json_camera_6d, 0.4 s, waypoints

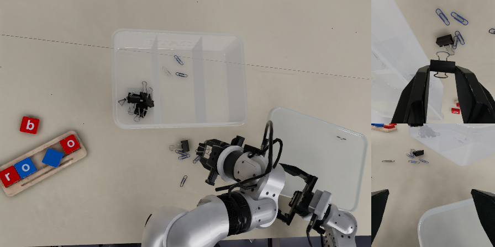R 185 129 703, -86 -51 4, 51 -83 22, 82. L 38 54 641, -44 -15 88, -35 94 -2, 24. Camera 700, 25 -11 -96
{"right": {"position": [0.185, 0.129, 0.703], "rotation": [0.077, -0.206, -0.976, 0.508, -0.834, 0.216], "gripper": 0.082}, "left": {"position": [0.038, 0.054, 0.641], "rotation": [0.824, 0.321, 0.467, -0.353, 0.935, -0.021], "gripper": 0.024}}

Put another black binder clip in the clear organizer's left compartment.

{"right": {"position": [0.185, 0.129, 0.703], "rotation": [0.076, -0.205, -0.976, 0.509, -0.834, 0.215], "gripper": 0.082}, "left": {"position": [0.019, 0.043, 0.610], "rotation": [0.986, -0.132, 0.102, 0.117, 0.983, 0.142], "gripper": 0.000}}
